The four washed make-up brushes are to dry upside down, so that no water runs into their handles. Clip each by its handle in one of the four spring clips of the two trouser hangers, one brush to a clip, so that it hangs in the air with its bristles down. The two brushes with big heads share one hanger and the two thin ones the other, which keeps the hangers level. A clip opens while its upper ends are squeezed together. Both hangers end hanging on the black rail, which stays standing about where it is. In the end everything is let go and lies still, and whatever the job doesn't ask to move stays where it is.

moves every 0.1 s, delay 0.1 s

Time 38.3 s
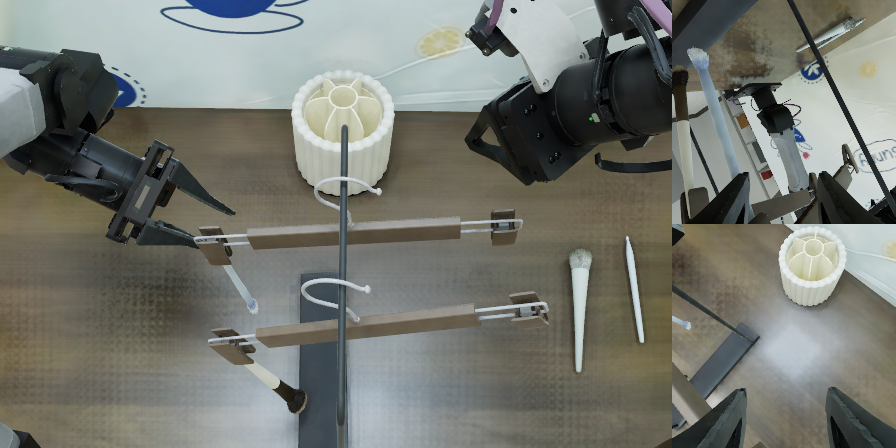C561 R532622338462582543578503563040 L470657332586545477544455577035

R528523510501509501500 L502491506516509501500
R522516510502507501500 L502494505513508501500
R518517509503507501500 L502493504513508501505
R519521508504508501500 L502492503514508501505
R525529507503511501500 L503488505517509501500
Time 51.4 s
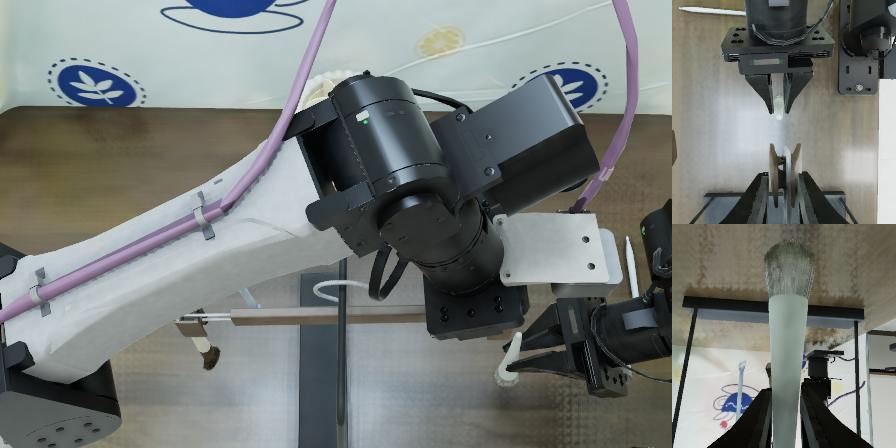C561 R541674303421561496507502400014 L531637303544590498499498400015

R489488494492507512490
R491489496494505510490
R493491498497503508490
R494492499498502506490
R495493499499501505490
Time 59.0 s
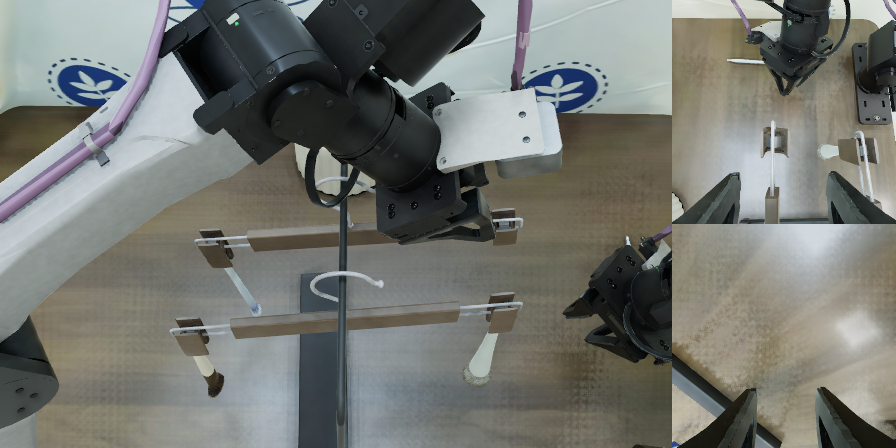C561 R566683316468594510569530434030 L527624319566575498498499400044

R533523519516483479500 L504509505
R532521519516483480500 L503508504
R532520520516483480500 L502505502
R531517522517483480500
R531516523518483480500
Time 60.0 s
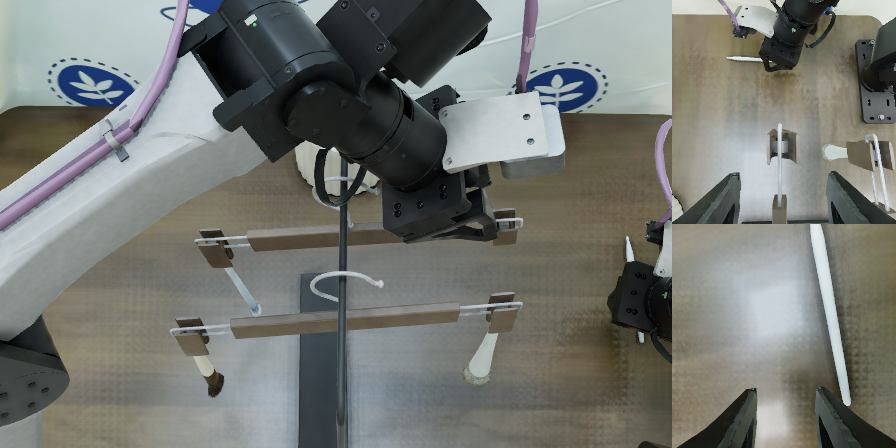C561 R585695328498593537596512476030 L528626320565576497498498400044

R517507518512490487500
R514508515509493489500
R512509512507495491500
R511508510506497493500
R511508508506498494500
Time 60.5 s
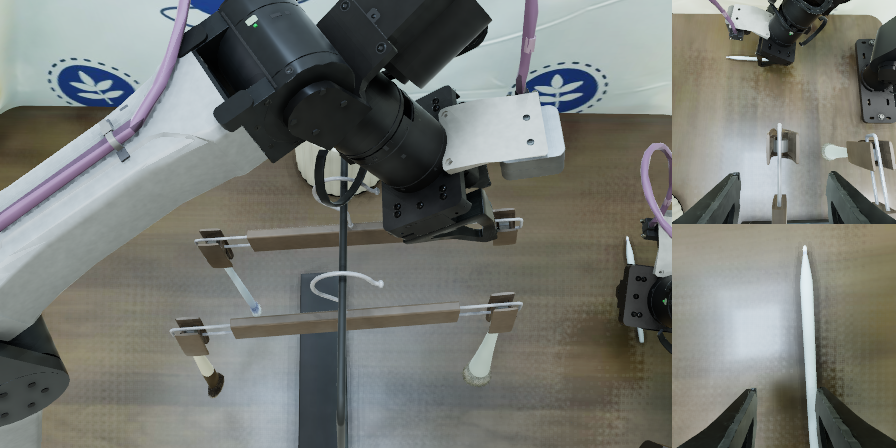C561 R589697333503589545599503487030 L528627320565576497498498400044

R511508508506498494500
R510509507505498494500
R507506505504499495500
R506503504503500496500
R506502502503501497500
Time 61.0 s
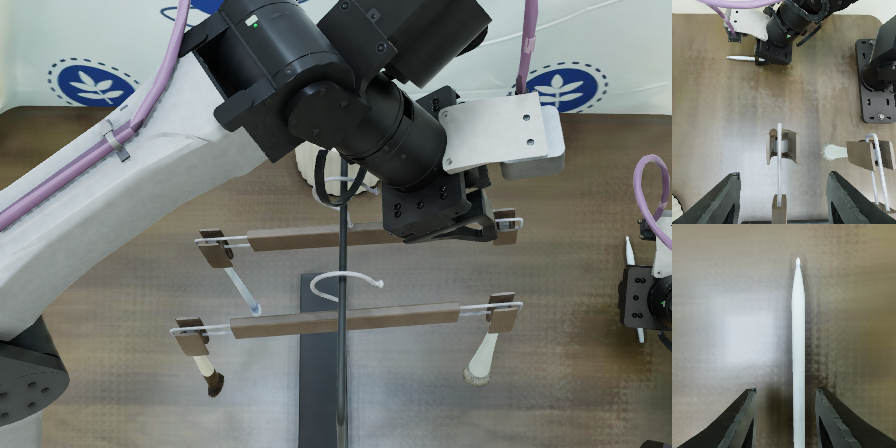C561 R590699335505587549600499491030 L528627320565576497498498400044

R505503501502501498500
R504503500
R504504499
R504504498
R503502499
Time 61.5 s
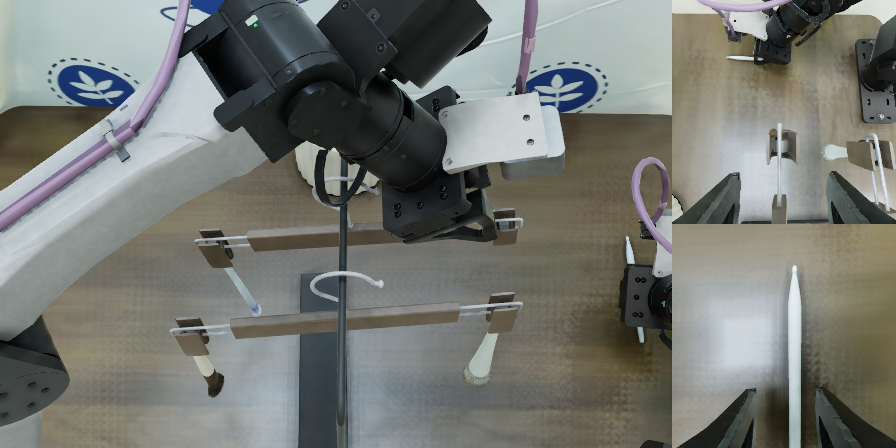C561 R591700335506587550600498490030 L528627320565576497498498400044

hold
hold
hold
hold
hold
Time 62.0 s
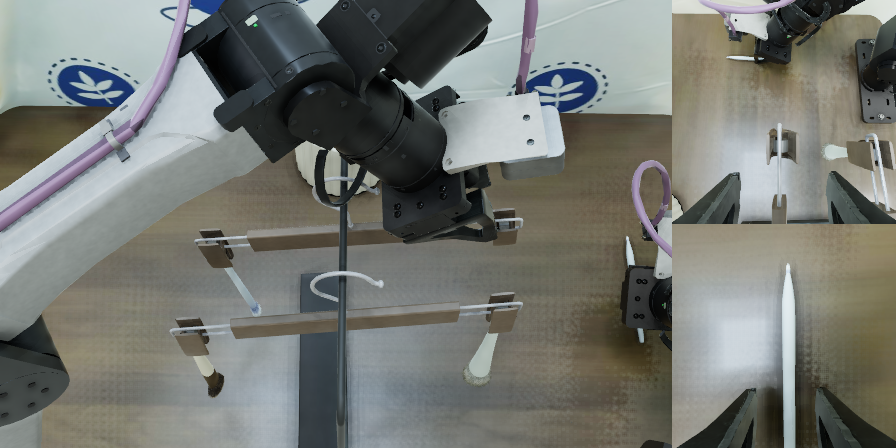C561 R592700335507586550599497490030 L528627320565576497498498400044

R501505502 L504504500500500501500
R501509504 L507508500
R501509504 L508509500500500502500
R501507505 L509512502500500503500
R501503506 L510514502500500504500
R501503507 L511516503500500504500
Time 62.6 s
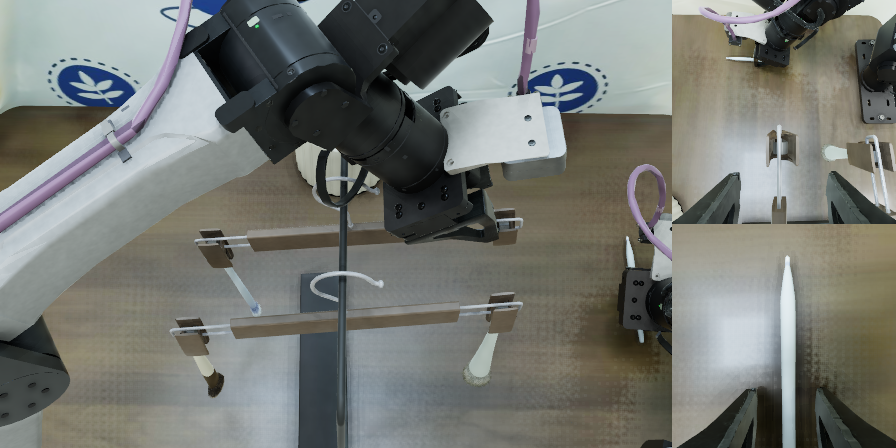C561 R592703336507587549599498490030 L529627320565576497497498400044

R501504505 L511517503500499504500
R501504505 L509516503500499504500
R500503504 L509514502501499504500
R500502504 L509514503501499504500
R499502502 L508512503501499503500
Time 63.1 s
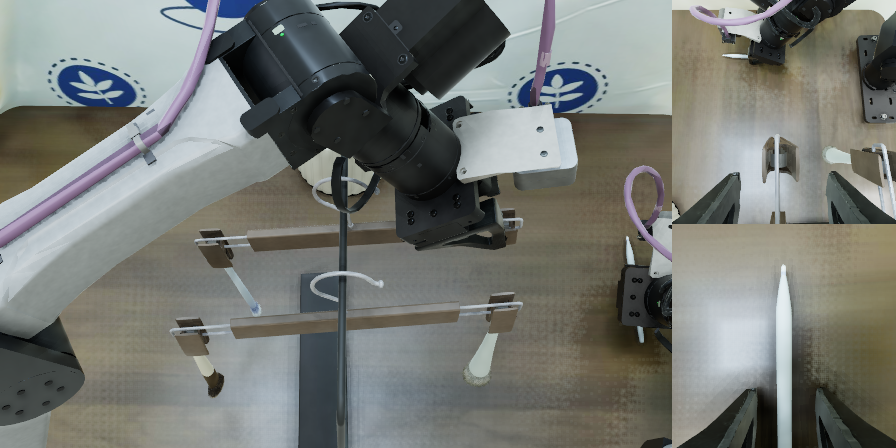C561 R593704338508586550599497490030 L531630319563578496497498400044

R499502500 L507509504
R499503499 L506507504
R499503498 L506507504
R499502498 L506507503
R499503498 L506508503
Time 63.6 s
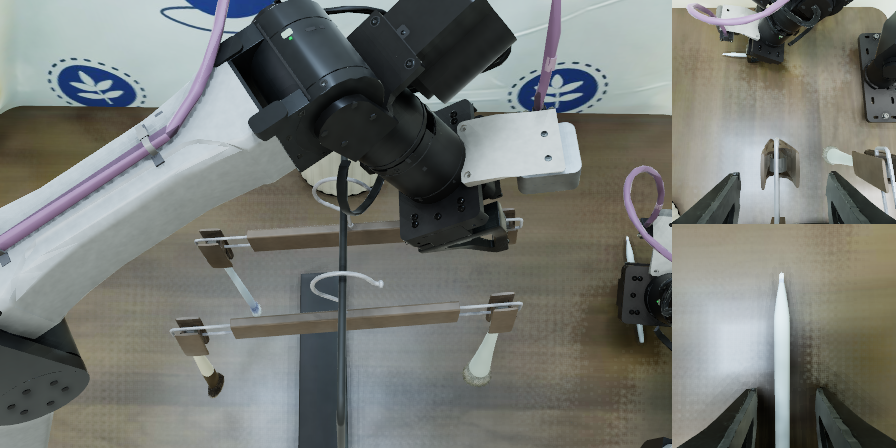C561 R593704338508586551599497490030 L531630320563578497497499400044

R499503498 L505508503
R499502498 L503505502
R499502497
R499502497 L500498500
R499502497 L500498500
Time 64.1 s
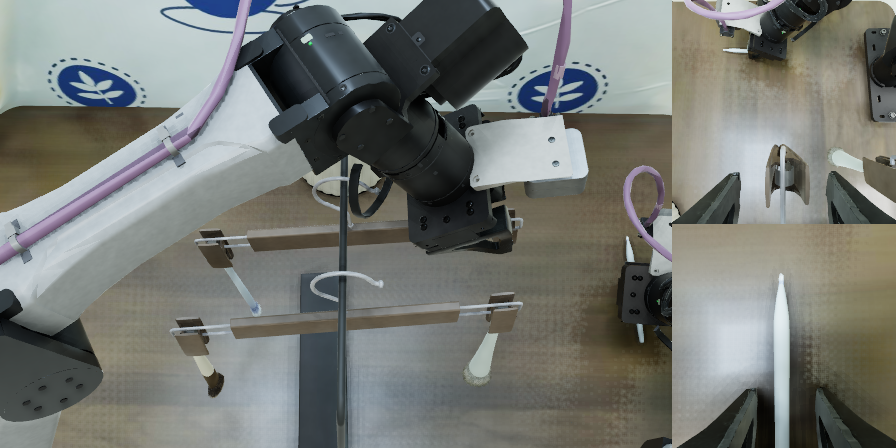C561 R593704338508585551599497490030 L532633320561579498497499400044

R499502497 L500498499
R499502497 L500498499
R499502497 L500498499
R499502497 L499498500
R499502498
R499501498
R499501498
R499501498
R499501498
R499501498
R499501498
R499501498
R499501498
R499501498
R499501499499500500470 L500498499500500500489
R499501498499500500470 L500498499500500500489
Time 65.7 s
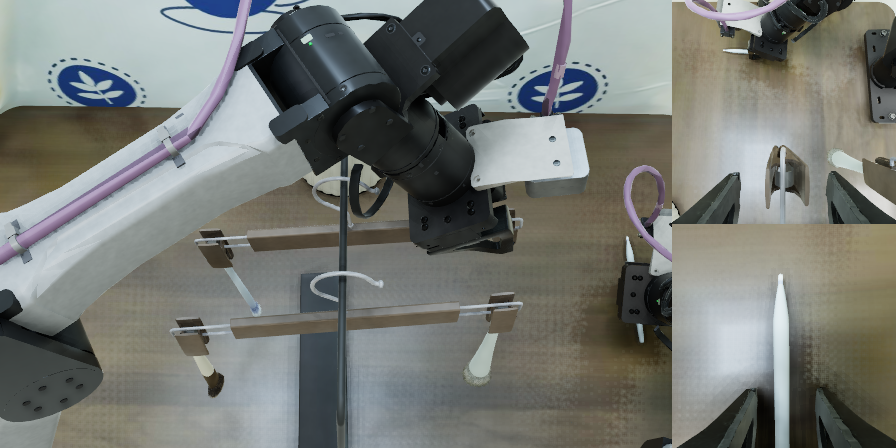C561 R592704338507586551599498490013 L533633320561579498498499400040

R501501499499500499488 L500499499500500500494
R502501499500500499495
R502501499500500499495
R502501499500501499495
R502501499 L499500500500500500491
R502501499 L499500500500500500491
R500493499498502501495 L499500501499500500487
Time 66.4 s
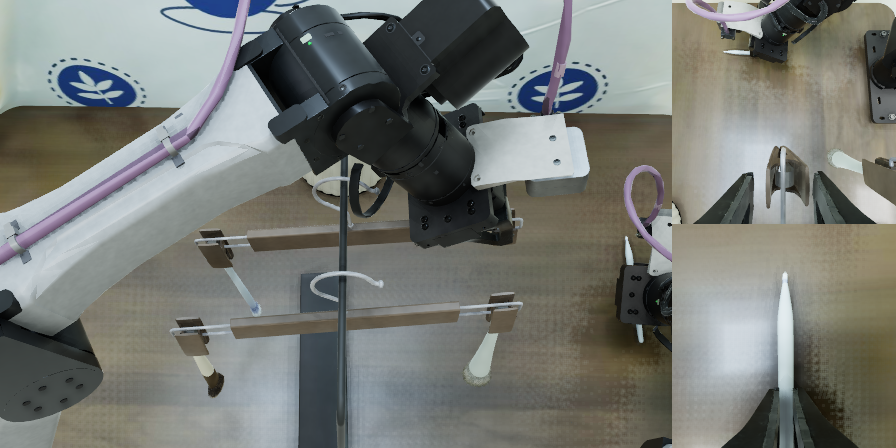C561 R592704338506586551599498490006 L533633320561579498498499400026

R498485499497503503495 L499499501499500500492
R492480498493507508495 L500499501500500500489
R485475500491510513495 L500501501499501501493
R479474504491513516495 L500503502499501501491
R478473506492515517495 L500505502499501501494
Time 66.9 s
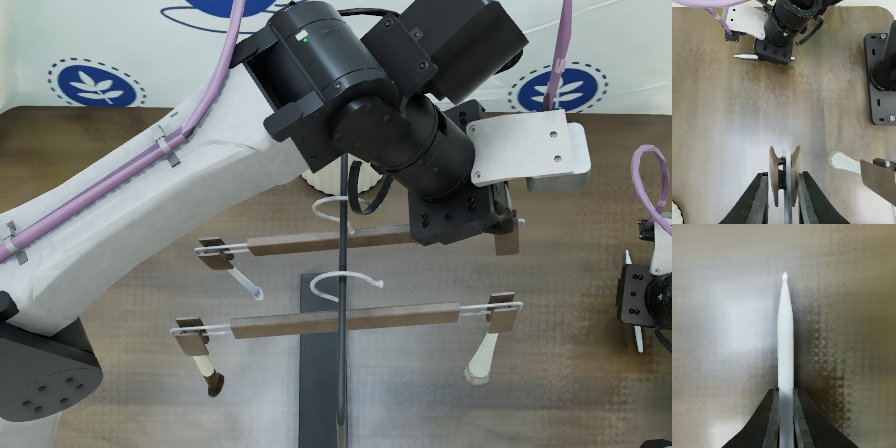C561 R589702333503593536598504481006 L533630320563578498498500400015

R477473506492517517495 L500509503498500502492
R476474505492518518495 L500510504498500502492
R473475506491518518495 L500512504498500504490
R472477505491518519495 L499514504498500506490
R470477505490518519495 L498517504498500508490
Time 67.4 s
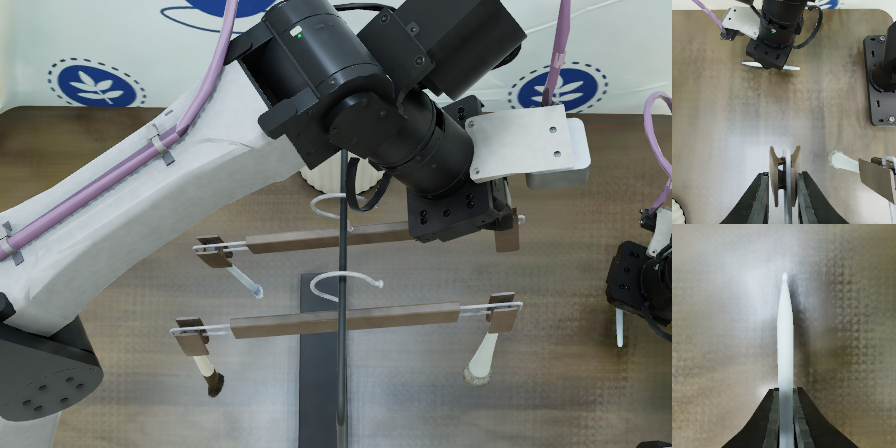C561 R582697330493598518590514460006 L532629321563578498498500400015

R469475506491519519495 L497522505498499511490
R468474506491519520495 L496524505499499512490
R467474507491519520495 L496524505499499512490
R466474507491519521495 L495523503499500511490
R464473507491518521495 L495520503499500510490
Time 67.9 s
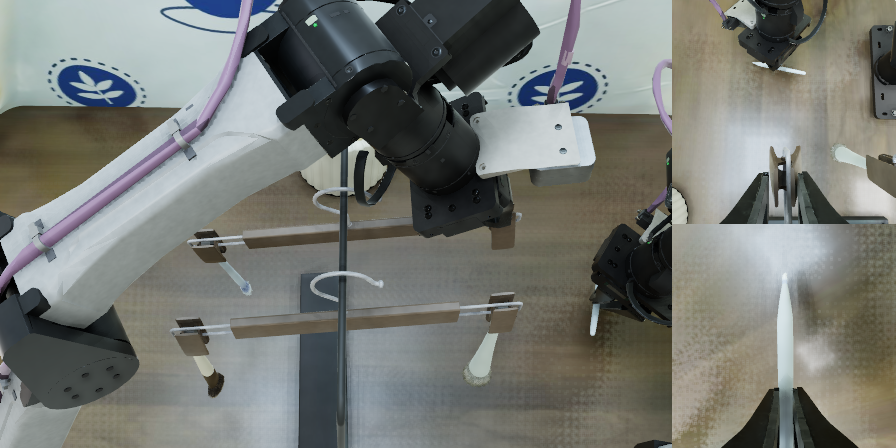C561 R573692327477597502575519437006 L532631322557582499500499400015

R464473507491518522495 L495520502499500509490
R463472507491518522495 L496519502499500508490
R463473507491518523495 L497519502499501507490
R463473507490518523495 L499518502499501507490
R464473508490518523495 L500517502500501506490
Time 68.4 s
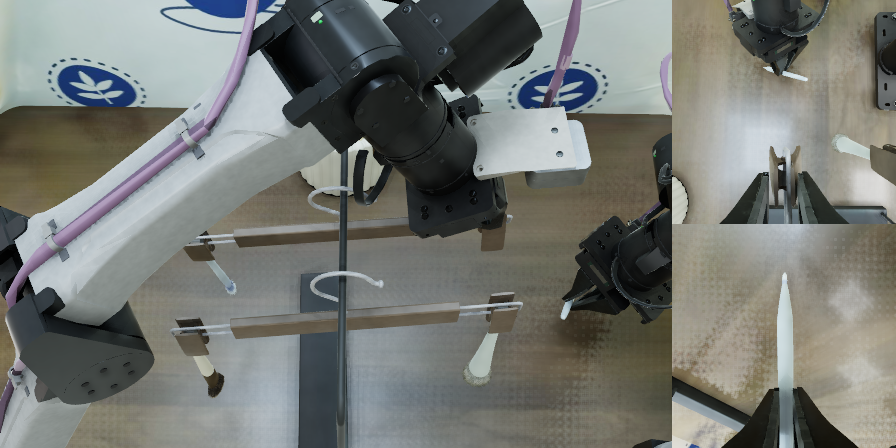C561 R563686323457590492556519419006 L531632322554584499500499400015

R465472508490518522495 L500517503500501506490
R465472508490517522495 L499517501499501506490
R466471507489517522495 L500516501499501505490
R466472508488518522495 L501512501499501503490
R467471508488518522495 L500504500
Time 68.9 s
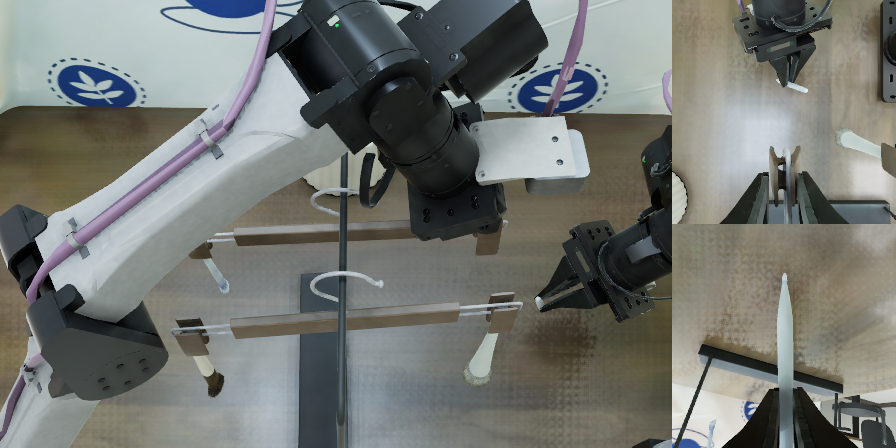C561 R553681321438577486534511407006 L531636323550587499500499400015

R474475510493513517495
R476476509494512517495
R477478509495511516495
R477478508495511516495 L501498500
R480481507496509514495 L501497500
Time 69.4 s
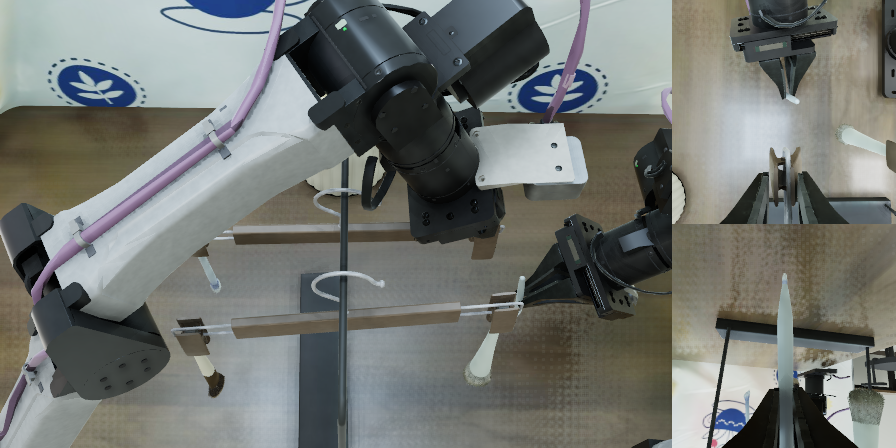C561 R546677320426566486519501402006 L530638323548588498499498400015

R482482507498508513495 L501495500
R484482508499507512495 L501496500
R484482508500507512495 L501496500
R483481509500507513495 L501496500
R483480509501507513495 L501496500
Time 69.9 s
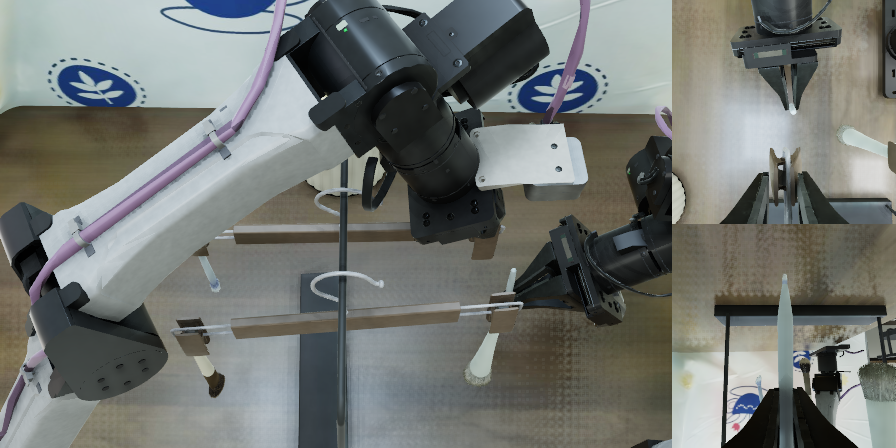C561 R543675319420559486512492401006 L531638323549587498499499400015

R486481510503506511495 L500496499
R489482511505504509495 L500497499
R491484512507503508495 L499497499
R492485512507502507495 L500497499
R492485511508502507495 L500497499
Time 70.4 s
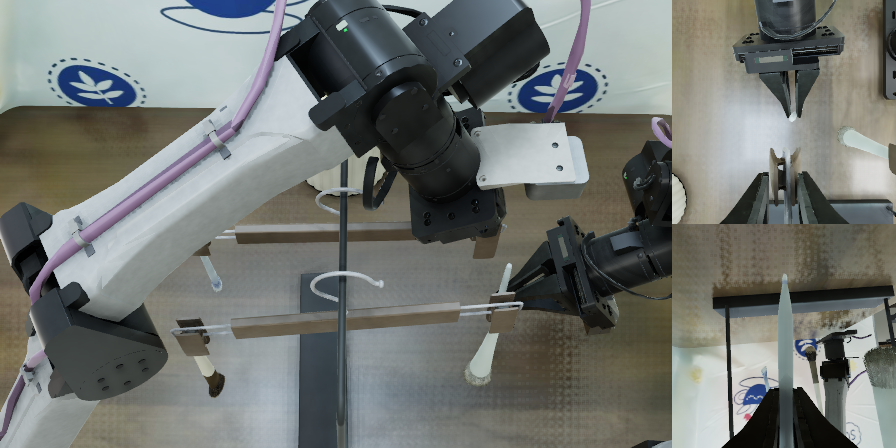C561 R541674319418556487508489401006 L531638323549587498499499400015

R492485511508501507495 L499497499
R493487510507501506495 L499498499
R495491508505501505495 L499498499
R497494506503500503495
R499496504
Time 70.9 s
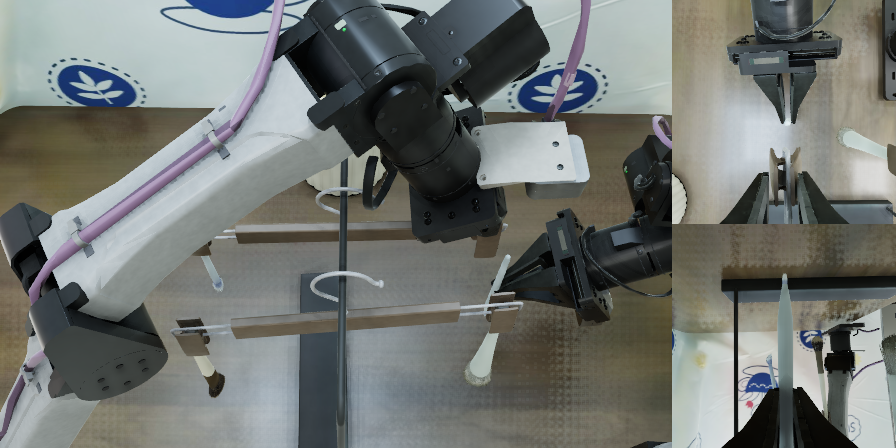C561 R539671321415552491507495400006 L531637323550587499499499400015

R500497502
R500498502
hold
hold
hold
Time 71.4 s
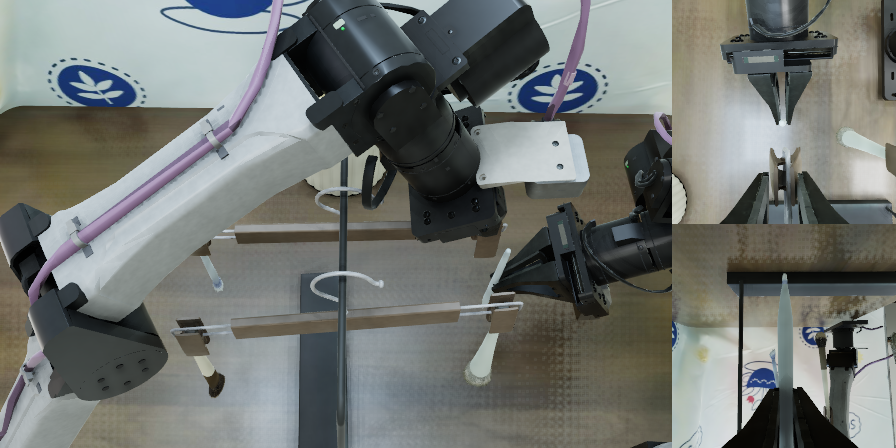C561 R539670322414551492507496400006 L531637323550587498499499400015

R500501498
R500501498
R501501498
R501501499
hold
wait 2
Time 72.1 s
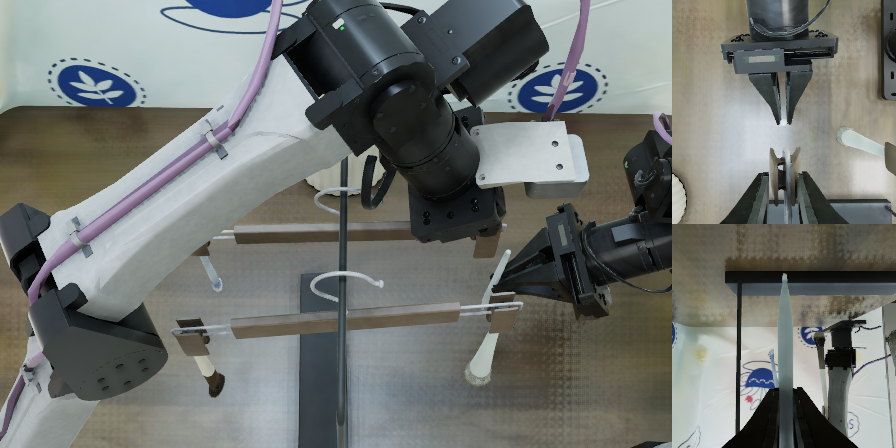C561 R539670321414551491508496400006 L531637323550587498499499400015

hold
R496501500
R491501499
R485499498
R483498498
R485493499
R488489500499503500495
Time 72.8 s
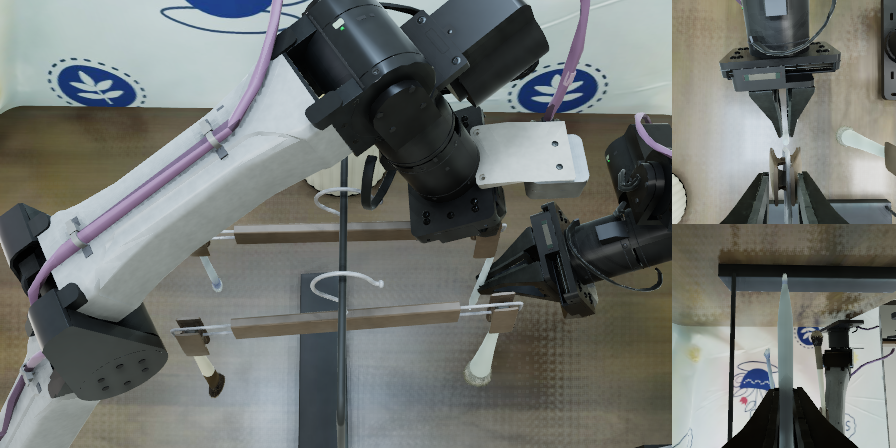C561 R534669321415552490510497401006 L531637323550587498499499400015

R492486501499503500495
R495484501500503500495
R497484503
R499487501
R499492500
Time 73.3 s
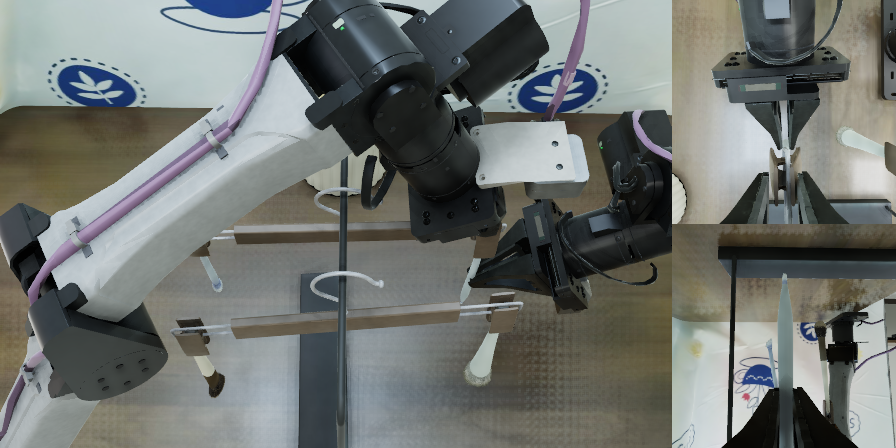C561 R532664321415552491508497400006 L531637323550587498499499400015

R499495499
R499496500
R499496500
R499497501
R499497501
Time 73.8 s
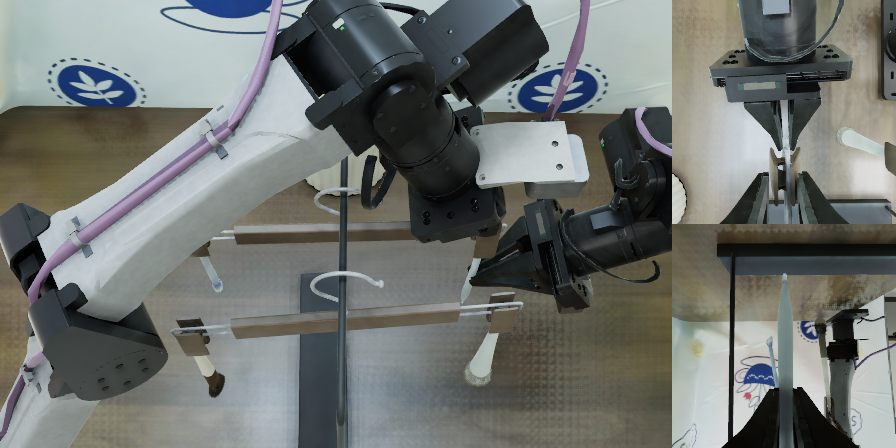C561 R532664321415552491508495400006 L531637323550587498499499400015

R499497501
R500498501
hold
hold
hold
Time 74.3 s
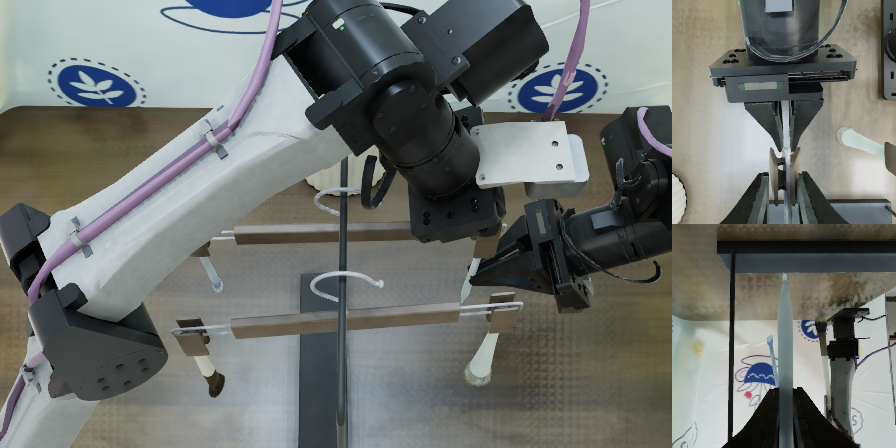C561 R532663321415552492507496400006 L531637323550587498499499400015

R500499501 L500500500500500500507
hold
R500498501 L500500500500500500514
R500498501 L500500500500500500505
R500498501 L500500500500500500525
L500501500500500500521
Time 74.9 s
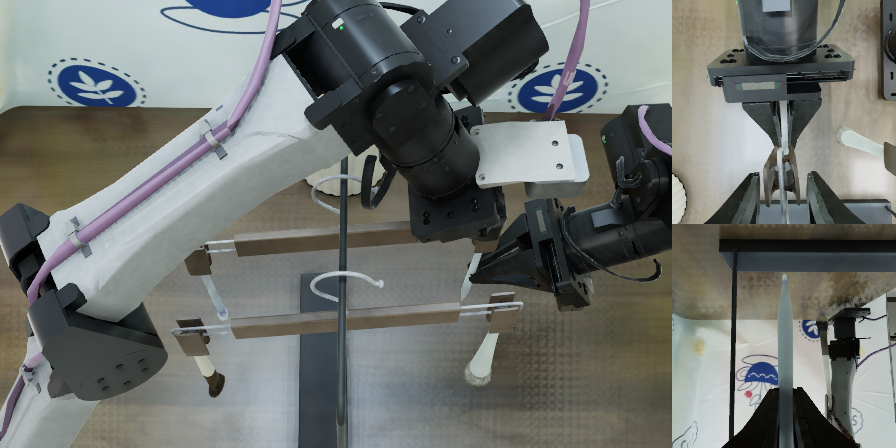C561 R532662321415552492507497400006 L531637323550587498499499400030

L500501500500500501514
hold
L500502501
L501508501
R500500499499500500525 L497501501499499500500
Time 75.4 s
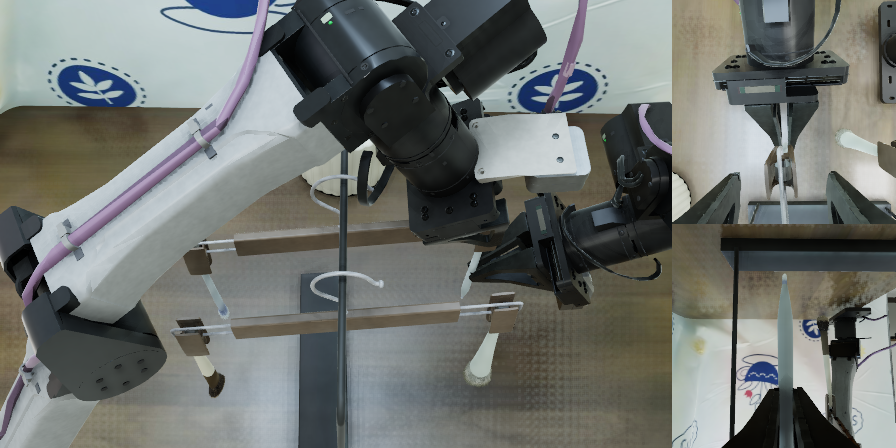C561 R532662321415552492507497400006 L530634322551586499499500400044

R500500499499500500525 L494491501499499498500
R502501499499500500520 L495476498502497493500
R504502499 L497458495505495487500
R505502499 L498455495506494486500
R507502500 L492451498507492485500
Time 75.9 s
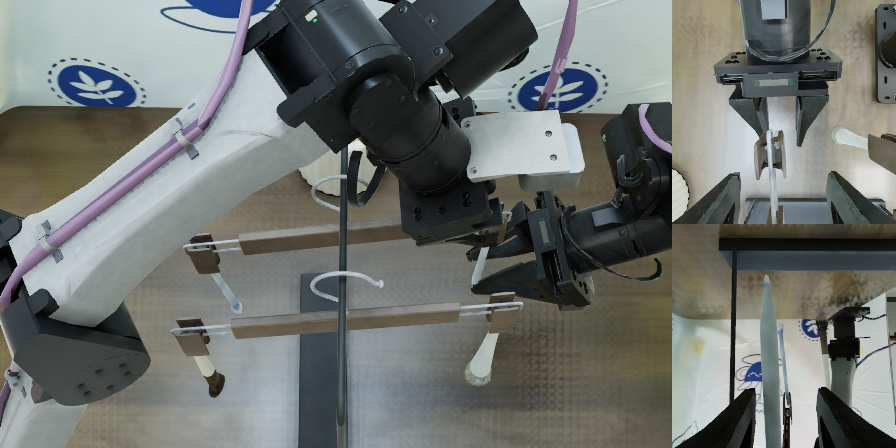C561 R532662321415552491508496400031 L528628321556583502502501400044

R509503501 L488456501506491485500
R509503502 L487469504504491489500
R511504501 L479474509503493491500
R513504500499501500500 L473478514502494493500
R514504499 L464484517501494496500
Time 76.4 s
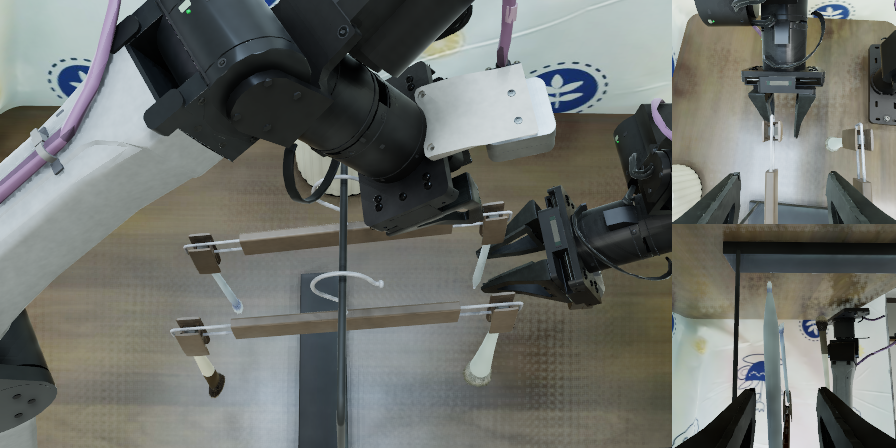C561 R536662322415552493507497400031 L520616320565576509510504401044

R515501499499502500500 L461482514501495495500
R516499499499503500500 L461482508501497495500
R517497500499504500500 L461482505502498495500
R518498502498505500500 L461482504502498495500
R517498503498504500500 L461485504502498495500
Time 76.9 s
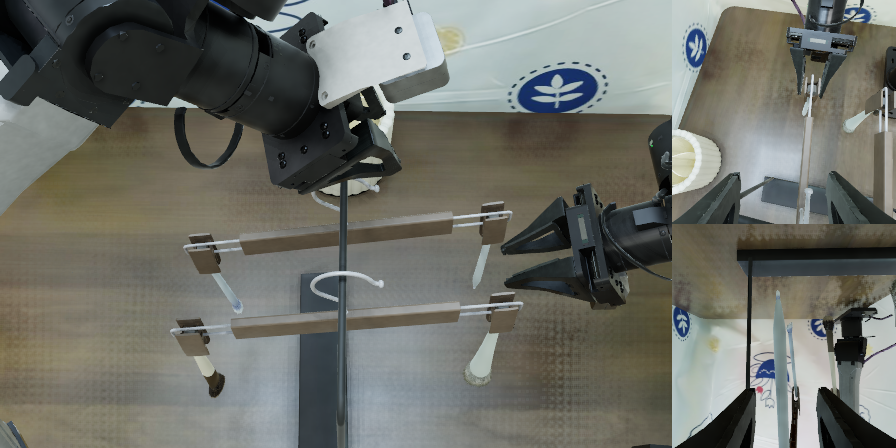C561 R542660322414552498500497400031 L504609326568572516519504402044

R516499503499503500500 L465488503501499496500
R512501502498502500500 L474492501501500497500
R510503500497502500500 L480494500501501497500
R508503499497502500500 L483498500
R508503500 L484498501500501498500
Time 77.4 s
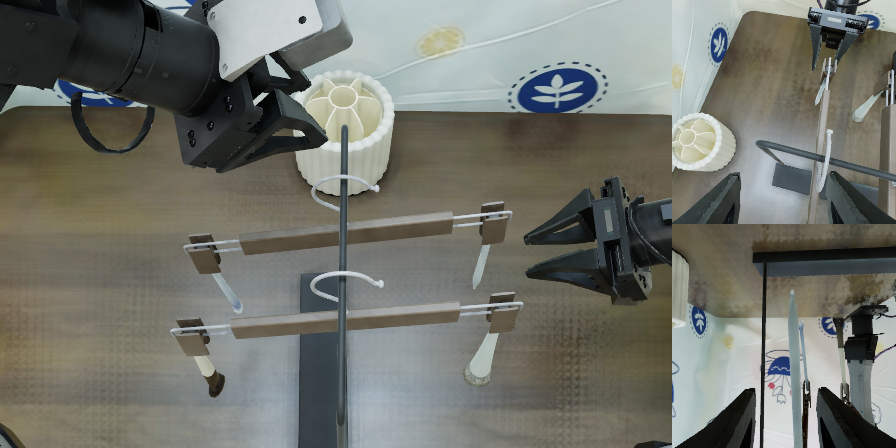C561 R546659324414551503496498400031 L492605328570569520524504403044

R507503500 L487496500
R507503500 L489497499500501498500
R506504500498501500500 L491498498
R506504499 L491498499
R505504499 L491498499501501499500
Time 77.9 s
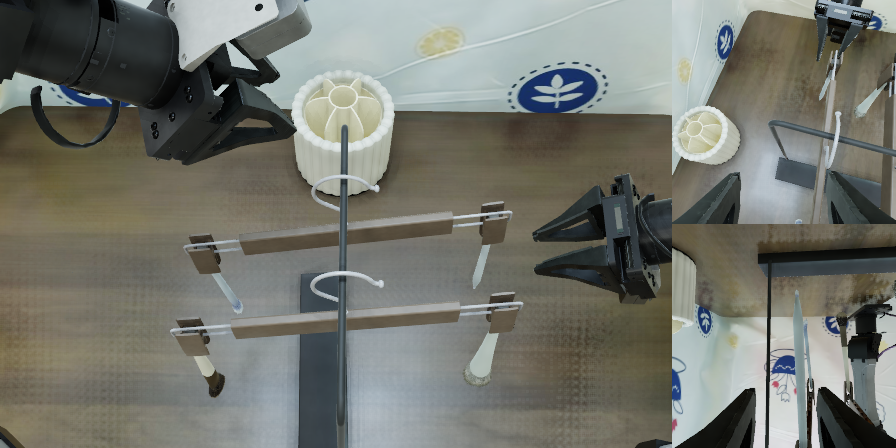C561 R548658325414551504494498400031 L487604329571567521525504403044

R505503499498501499500 L491498500
R504503499 L493498499
R504504499 L496499499
R504504499
R503504499
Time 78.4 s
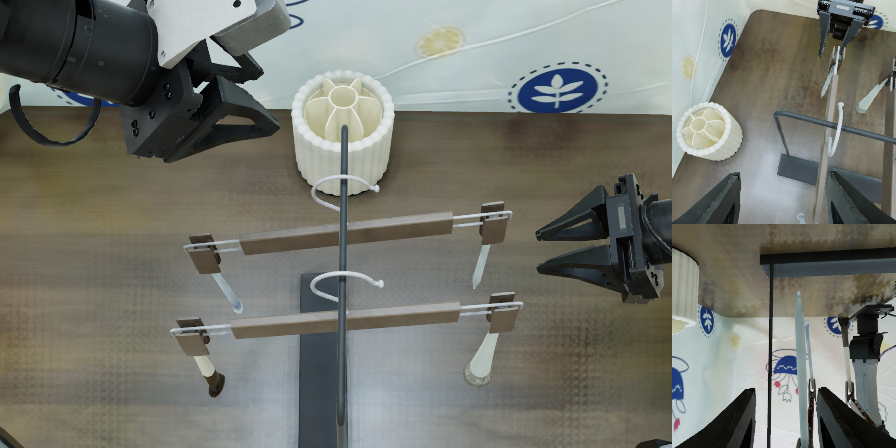C561 R548658325414551505493498400031 L485603329571567521525504403044

R502503499
R501503499
R501502499
hold
hold
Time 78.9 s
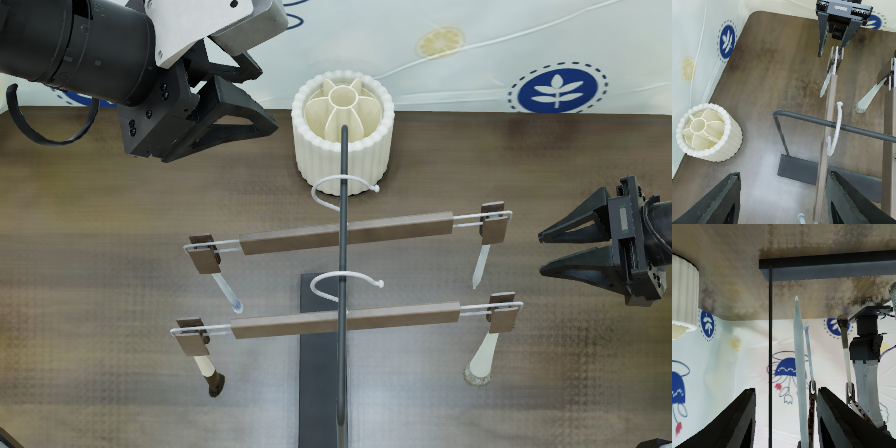C561 R549659325415552504493497400031 L484603329571567521524504403044

hold
hold
hold
hold
hold
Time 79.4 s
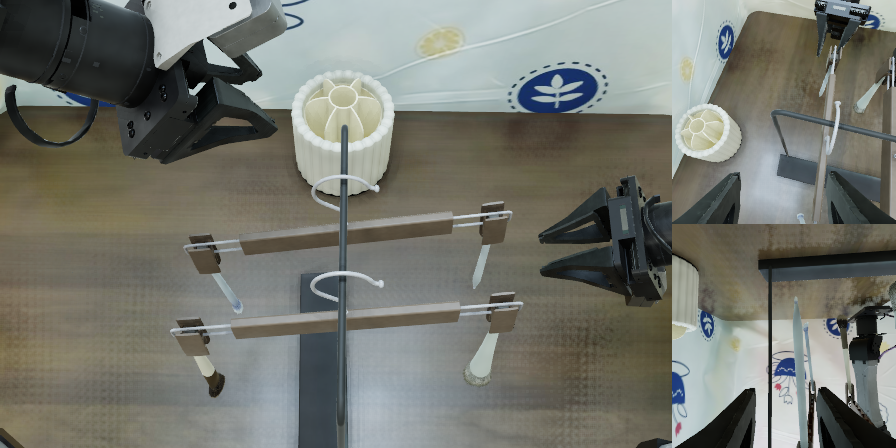C561 R549659324415552504493497400031 L484603329571567521524504403044

hold
hold
hold
hold
hold
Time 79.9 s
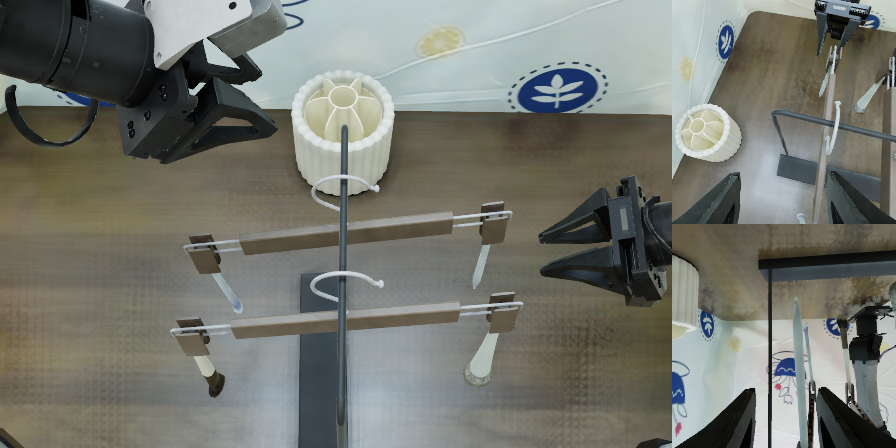C561 R549659324415552504493497400031 L484603329571567521524504403044

hold
hold
hold
hold
hold
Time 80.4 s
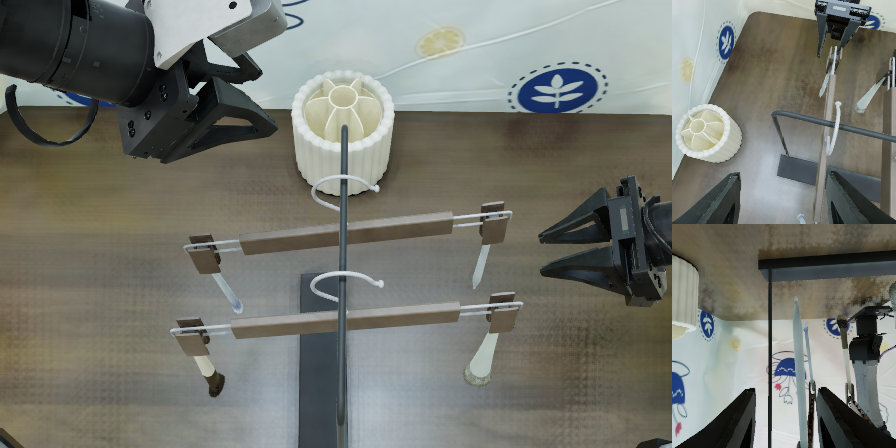C561 R549659324415552504493497400031 L484603329571567521524504403044

done
